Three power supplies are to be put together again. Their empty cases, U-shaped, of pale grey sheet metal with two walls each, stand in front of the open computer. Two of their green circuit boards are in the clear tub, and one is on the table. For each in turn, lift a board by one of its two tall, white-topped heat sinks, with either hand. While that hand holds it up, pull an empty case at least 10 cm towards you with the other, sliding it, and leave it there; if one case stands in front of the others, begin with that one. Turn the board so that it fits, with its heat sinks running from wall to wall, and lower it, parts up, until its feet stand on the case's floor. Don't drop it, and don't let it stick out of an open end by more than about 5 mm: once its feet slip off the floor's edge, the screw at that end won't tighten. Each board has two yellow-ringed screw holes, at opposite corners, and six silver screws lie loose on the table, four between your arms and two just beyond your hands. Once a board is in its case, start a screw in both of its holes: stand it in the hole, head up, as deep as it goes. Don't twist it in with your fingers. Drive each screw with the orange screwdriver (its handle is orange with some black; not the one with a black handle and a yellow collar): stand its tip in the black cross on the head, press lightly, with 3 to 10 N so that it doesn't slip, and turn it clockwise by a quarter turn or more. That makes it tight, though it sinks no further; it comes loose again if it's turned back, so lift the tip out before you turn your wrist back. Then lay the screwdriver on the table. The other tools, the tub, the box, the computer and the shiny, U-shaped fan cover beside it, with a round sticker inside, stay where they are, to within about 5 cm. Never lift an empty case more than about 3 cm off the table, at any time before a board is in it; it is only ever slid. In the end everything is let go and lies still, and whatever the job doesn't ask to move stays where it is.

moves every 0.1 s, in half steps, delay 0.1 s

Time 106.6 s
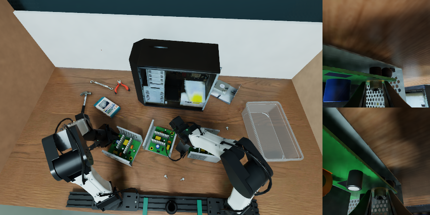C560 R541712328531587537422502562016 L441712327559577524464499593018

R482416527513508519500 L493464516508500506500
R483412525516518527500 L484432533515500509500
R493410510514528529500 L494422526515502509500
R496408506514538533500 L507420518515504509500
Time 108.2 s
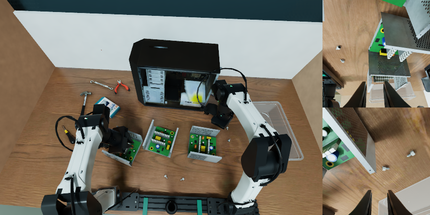C560 R576688333517598487575496566016 L473675300551586497514495599018

R573566548498612506500 L612524395494574502500
R566572530492600502500 L610542401490576505500
R546564527496574502500 L599574414490570505500
R528552534502552502500 L590598425492562506500
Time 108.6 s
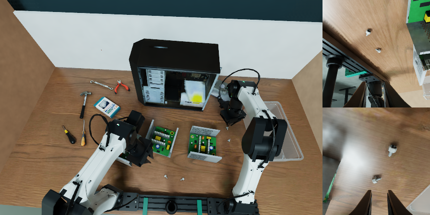C560 R589703337506596472598499518016 L493681286542587475558495582018

R514530535508530502500 L563610440492542506500
R510518531510516501500 L541610455492528506500
R507502524510510501500 L520598467490514507500
R505492522512506501500 L510586469490508505500
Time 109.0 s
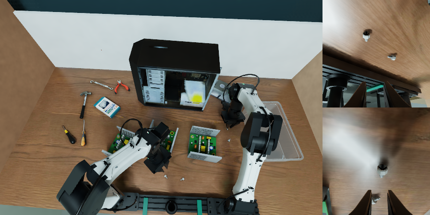C560 R590710339504595470600499508016 L504699282534588467574496567018

R505486520512504501500 L500562470490504505500
R505484518510504501500 L496544468490502505500
R505482516510504503500 L494524470490502503500
R505484518510504501500 L494512474492500502500
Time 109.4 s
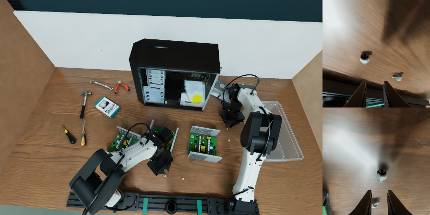C560 R590711339503596471600499508016 L504707281532588466575498566018

R505484516508504502500 L495506476492500500500
R503484512508502502500 L495506476494500500500
R500488508 L495506476494500500500
R500490504 L494506474492500500500
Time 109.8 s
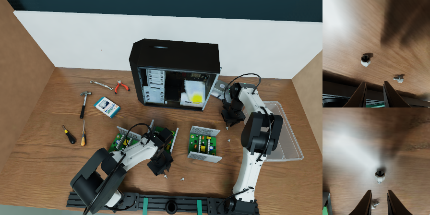C560 R590710341502596473600500506016 L504708281532588465576499565018

R500490502 L497500480494500500500
R500490502 L501496488
R500490502 L504496494
R500490502 L504496496
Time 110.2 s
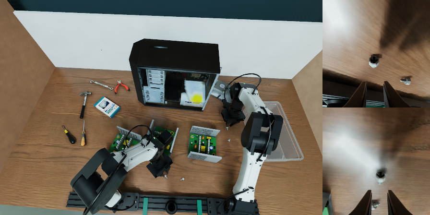C560 R590710341502596473600500506016 L503708279531588463576501565018

R500490502 L502496498
R500492500 L502496500
R500494500
hold
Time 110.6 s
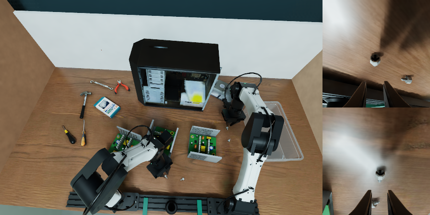C560 R590708341502597475600500506016 L504708278532587462576501566018

hold
R500504498
R500504498
R500504498
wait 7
R502516496498508500518
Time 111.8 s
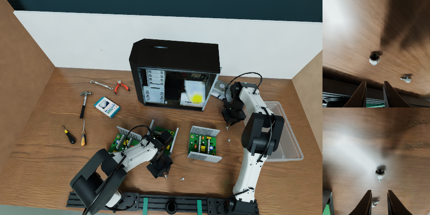C560 R590708341502597475600500506016 L504708278532587463576500566018

R502528494498514500518
R501540490496514500509
R499544486494508500500
R497542486494504500500
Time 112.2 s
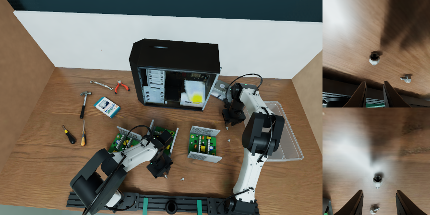C560 R591712342502597478600499501033 L504708278532587463576500566018

R497540486492502502500
R497532486492502502500
R497526488492500502500
R497526486492500502500
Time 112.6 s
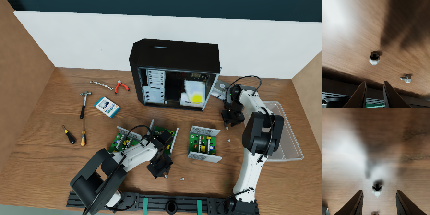C560 R591713342502598478600498501033 L504708278532587463576500566018

R497526486492500502500
R497524486492500502500
R497522486492502502500
R497520488492500502500
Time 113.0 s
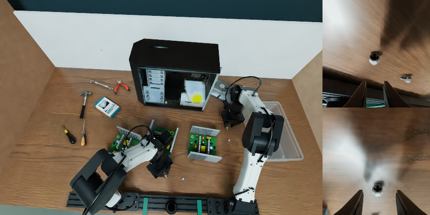C560 R591714342501597477600499500033 L504708278532587463576500566018

R497520490494500500500
R498516494
R500508496
hold
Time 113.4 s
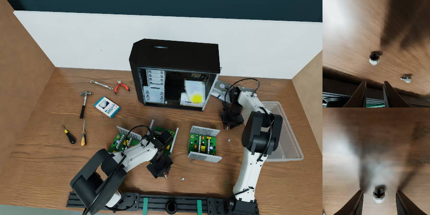C560 R591716340501597475600499500033 L504708278532587463576500566018

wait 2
R500500502500500500495
R500500502500500500495
R500500502500500500493
R500500502500500500493
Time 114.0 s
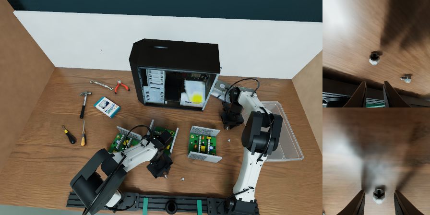C560 R591716340501597475600500500027 L504708278532587463576500566018

R500500502500500500493
R500500502500500500493
R500500502500500500493
R500500502500500500493
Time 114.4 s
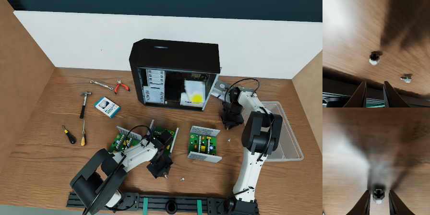C560 R591716340501597475600499500016 L504708278532587463576500566018

R500500502500500500493
R500500504500500500494
R500500504500500500495
R500500504502500500495
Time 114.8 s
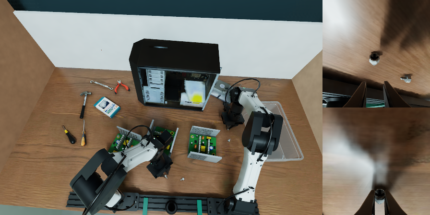C560 R591716340500597474600499499010 L504708278532587463576500566018

R498500504502500500495
R498500502500500500495
R498500500500500500506
hold
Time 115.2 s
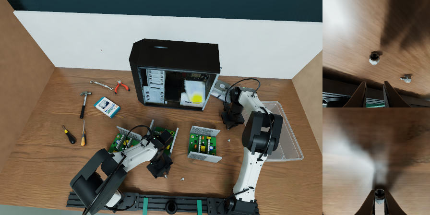C560 R591716340500597474600499499010 L504708278532587463576500566018

hold
hold
R500500502500500500514 L500512500500504500517
R500500502500500500513 L500526500502508500517
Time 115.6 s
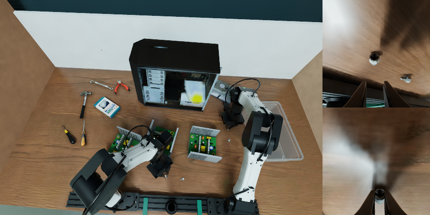C560 R591716340500597474600500499014 L504708278532587463576500565026

R500496504500498500508 L498538498500508500508
R500494504 L491546490496506504500
R500494504 L485546483492504506500
R500494504 L481544477490502509500
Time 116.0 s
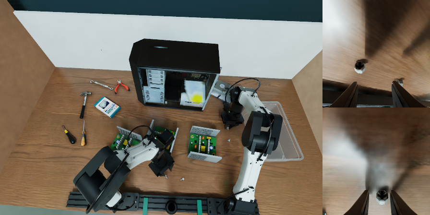C560 R591716341499597475600501499022 L506711281535587466577495564033

R500496502 L478536475490502509500
R500496502 L478530475490502509500
R500494502 L478526475490502509500
R500494502 L479524477490502509500
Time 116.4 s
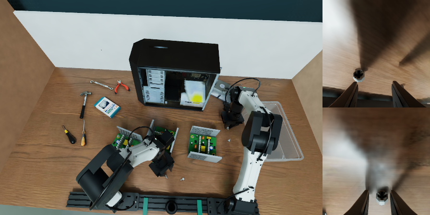C560 R591716341499597475600501499022 L506712281534587466577495564033

R500496502 L478524475490502509500
R500496500 L479524477490502509500
R500496500 L483520481492502506500
R500496500 L491510490
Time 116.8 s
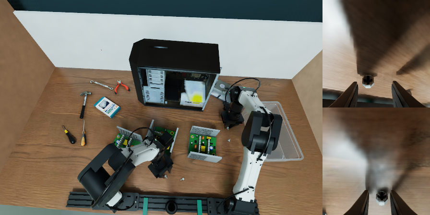C560 R591716341499597475600501499022 L504715279531587463577500564033

R502496500 L496504494
R502496500
R502496500
R502496500
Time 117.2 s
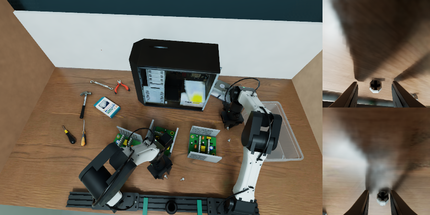C560 R591716341499597475600500499022 L504715278531587462577501563033

R502496500
R500496500
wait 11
R500498502502502500495 L500500500500500500495
R500498500502502500495 L500500500500500500495
R500498500502502500493 L500500500500500500493
R500498500502500500493 L500500500500500500493
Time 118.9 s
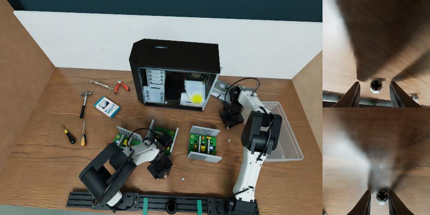C560 R591716341500597474600500500016 L504715278531587462577501563027

R500498500502500500493 L500500500500500500493
R500498500500502500495 L500500500500500500493
R500496498500500500495 L500500500500500500493
R500498500502500500495 L500500500500500500493
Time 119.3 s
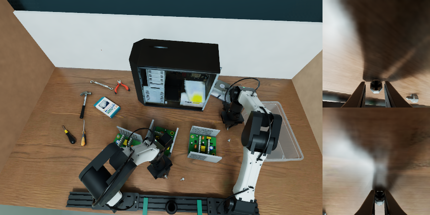C560 R591716341500597474600500500010 L504715278531587462577501563017

R500498500502500500495 L500500500500500500494
R500498498500500500506 L500500500500500500495
L500500500500500500495
L500500500500500500495
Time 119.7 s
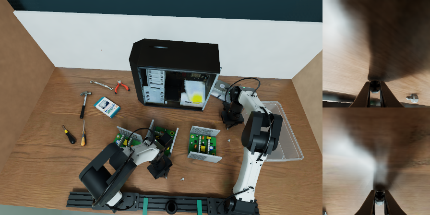C560 R591716341500597475600500500010 L504715278531587462577501563010

L500500500500500500495
L500500500500500500495
L500500500500500500506
hold
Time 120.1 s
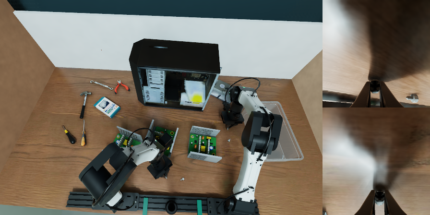C560 R591716341500597475600500500010 L504715278531587462577501563010

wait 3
R490472505504498500500 L511468517508502492500
R481444509510496499500 L522438535515504485500
R458424504518492499500 L518410535525520476500
R442418497526490500500 L512392533534534468500
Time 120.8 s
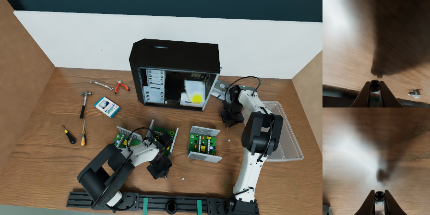C560 R588710342501598479600500502010 L504711278531587462580498560010

R417414489534484504500 L491382525544556461500
R403412484539482508500 L477378519553570455500
R389410479541478512500 L469380546567580450500
R381410479543476513500 L462384570577584449500
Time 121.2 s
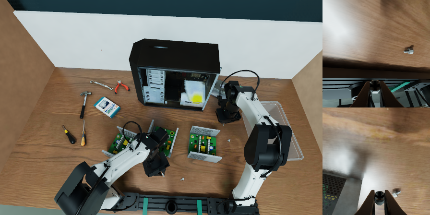C560 R574694340502600503599498514010 L499694279537587469590474534010

R376424471541472518500 L460408603580580457500
R371438462539468520500 L457430619580578465500
R369456448535464522500 L458442635583578475500
R366468440533462522500 L456448641583580481500
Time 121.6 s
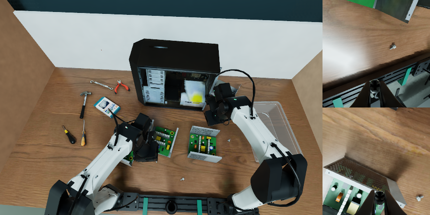C560 R553680335491595530595498532010 L491683296547587486587452490010

R366482432529460524500 L458452643583584489500
R365492426527458524500 L458454639584586495500
R369506420524456525500 L462456636584590501500
R371514416520456525500 L464456638584592503500
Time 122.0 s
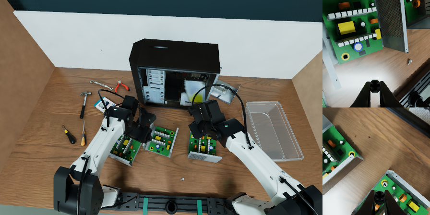C560 R530676324470583547583499555010 L485678317549587500571459443010

R375522415516456525500 L470460638583594507500
R377526417516454525500 L476462636581594511500
R379544421509456523500 L483466621573586512500
R379560423505458520500 L484470609565578512500
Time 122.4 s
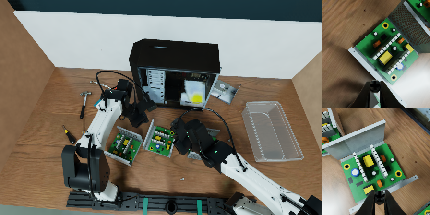C560 R507677312445568548566500576010 L482675338550586509538488408010

R382560433503462520500 L483484585551562509500
R382564439503464520500 L482498563537550508500
R387566451503468520500 L483496547524532507500
R391568456503470518500 L487488543520520503500
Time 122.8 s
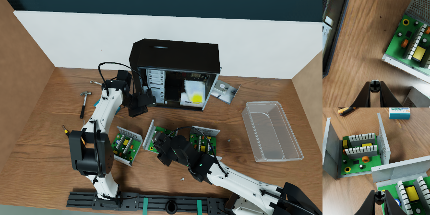C560 R485680303424550541548501588010 L480677348549586511511506401010

R396576468501474516500 L490478533516510501500
R396580474501476518500 L489478523512504501500
R409584487501482514500 L491480519508502500500
R420580497501486512500 L491482517506500500500
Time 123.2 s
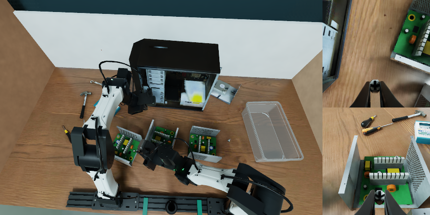C560 R468689300413536534536500593010 L480677350549586512506510401010

R438570506501494510500 L491482517506500500500
R452564507502498508500 L491482517506498500500
R470566502498500500500 L493486512
R482564499496500494500 L496492506
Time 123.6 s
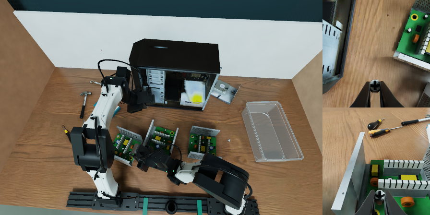C560 R461698300410530532533500594010 L479675352549586514506513401010

R488544503498502494500 L498496502
R488526507
R486518507
R488518507
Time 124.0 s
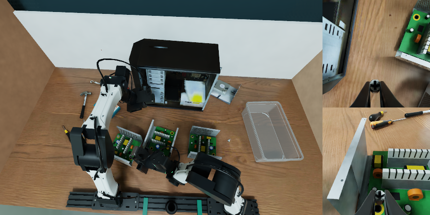C560 R461701299411532532534500594010 L479674352549586515506513401010

R488518507
R492516504
R494508504
R496502502
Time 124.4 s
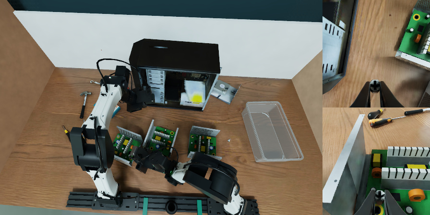C560 R460703300411533532534500594010 L479674352549586515506513401010

hold
R500504500
hold
hold
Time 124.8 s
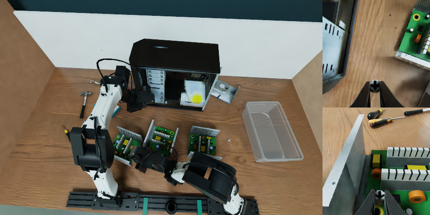C560 R460703300411533532534500594010 L479674352549586515506513401010

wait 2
R500508496
R500518494
R500524494498498498500
R502528496
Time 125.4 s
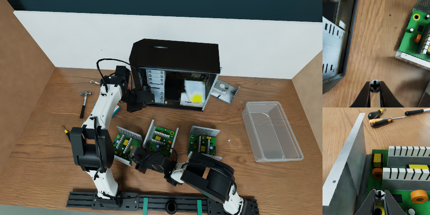C560 R459706299411533532534500594010 L479674352549586515506513401010

R502520498
R500514498
R500508498
hold
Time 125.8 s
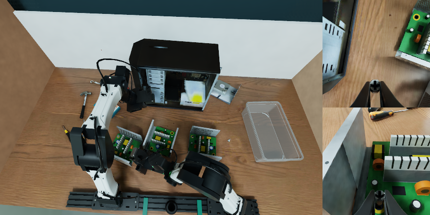C560 R460709299412534532534500594010 L479674352549586515506513401010

hold
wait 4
R500506498
R500512498
R502516498
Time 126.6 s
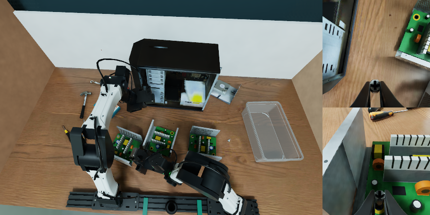C560 R459709299411533532534500594010 L479674352549586515506513401010

R502518498
R500510498
R500506498
hold
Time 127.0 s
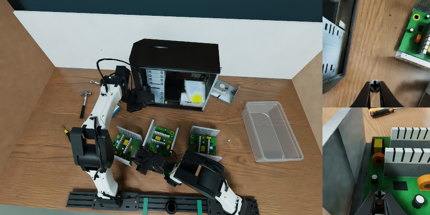C560 R460711299411533532534500594010 L479674352549586515506513401010

hold
R500502498500500500514
R500502498500500500506
R500500500
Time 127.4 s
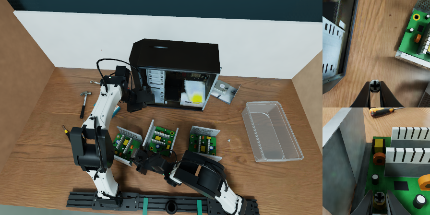C560 R459711299411533532534500594019 L479674352549586515506513401010

hold
hold
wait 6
R502500500500500500508 L526502494500510496500
R502500500500500500508 L551506487500520492500
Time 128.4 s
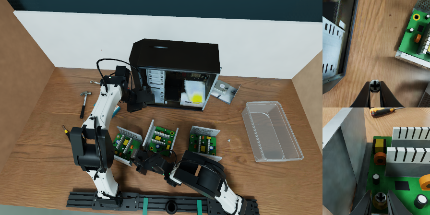C560 R459711299411533532534501594019 L479674352549586515506513401010

R504478500 L581518479498532492500
R508454500 L603530472497544490500
R514442501500504502500 L609554449491556490500
R518434503500506506500 L608574429487562489500
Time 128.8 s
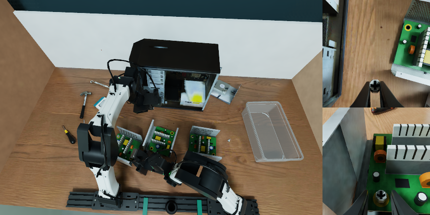C560 R460709299412535531534501594023 L491679348553585503489510401010

R538444500496510502500 L599582420487566487500
R554454497490514497500 L591586410485566487500
R582446493486522495500 L576572423483562487500
R600436492484530497500 L567554442483556489500
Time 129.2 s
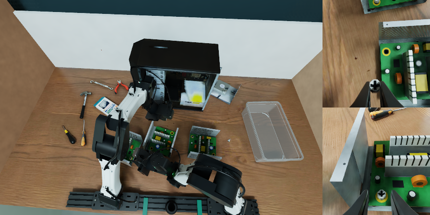C560 R466703296414540532537505593023 L506691337553582478459502409010

R624434493484536495500 L556540471489544487500
R636440496482542495500 L551530487495534486500
R647452505482548493500 L533528490497522490500
R647460511482550493500 L523530491498514492500
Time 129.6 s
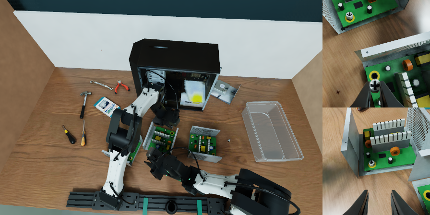C560 R487694293424551541553512584023 L512698334550578463443498418010

R643470520484554495500 L515518489498508494500
R638474522488554497500 L514510491500506494500
R634474530488558497500 L514506491500504494500
R634472536490562497500 L514506491498504496500
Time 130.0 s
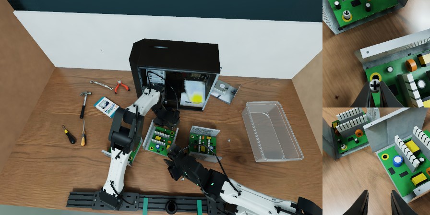C560 R509689295441560553574515565023 L512700334550578462442498419010

R639474540490568497500 L513506489498504496500
R643472542492572498500 L513506489498504496500
R643470548496578498500 L511506489
R643468550498582498500 L506506492
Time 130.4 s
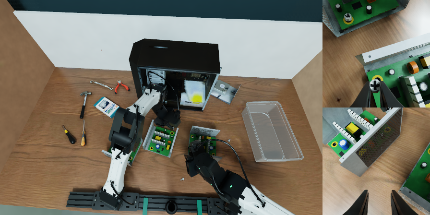C560 R534689299467570564594514532023 L514699334551577462441499419010

R647486549494586494500 L502506494
R651502549491590490500 L498506494
R649510553494590492500 L498506496
R648518555494588492500 L498504496
